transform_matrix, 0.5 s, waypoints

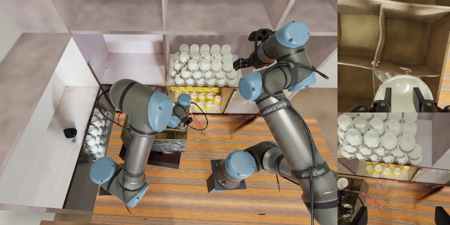R 378 -357 419, 48 1 -88, 3 -100 1, 88. L 354 -83 -88, 0 0 -100, 0 -100 0, 32. Camera -199 0 1020, 51 0 -86, -4 -100 -2
right matrix: 0.879 0.034 0.476 0.378 0.033 -0.999 0.010 -0.357 0.476 0.007 -0.880 0.419; gripper: 0.088
left matrix: 1.000 0.005 0.003 0.354 0.005 -1.000 0.003 -0.083 0.003 -0.003 -1.000 -0.088; gripper: 0.032

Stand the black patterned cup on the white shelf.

left matrix: 1.000 0.006 0.014 0.379 0.006 -1.000 0.001 -0.057 0.014 -0.001 -1.000 0.013; gripper: 0.050
